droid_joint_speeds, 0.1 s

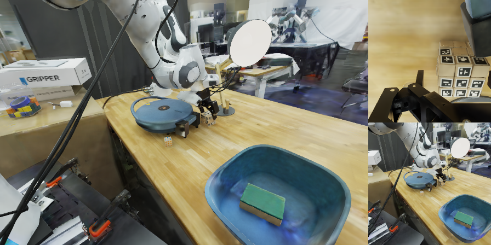R joints 4 54 -11 -93 5 162 13, 739 -98 48, 27 -13 -95, 36 93 -3, 84. Camera 65 -417 423, 72 51 -48, 55 -84 -6

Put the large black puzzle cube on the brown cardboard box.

[-0.01, 0.05, 0.01, 0.02, 0.01, 0.03, 0.00, 0.04]
